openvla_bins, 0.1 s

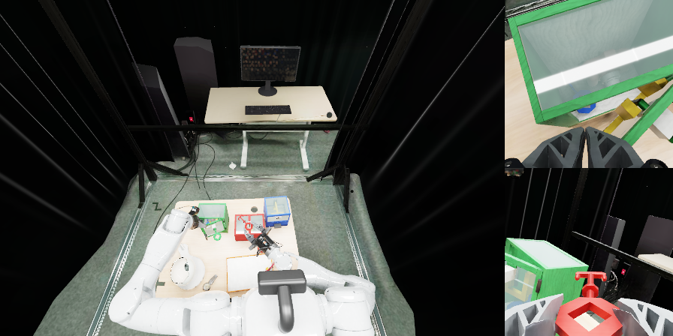R -18 307 1092, -67 -55 50, 72 -66 22, 42. L -286 296 1144, 17 24 96, 93 28 -23, 0. Camera 1274, -1 -64 -77

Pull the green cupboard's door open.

128 128 128 128 128 128 0 132 134 126 129 127 124 2
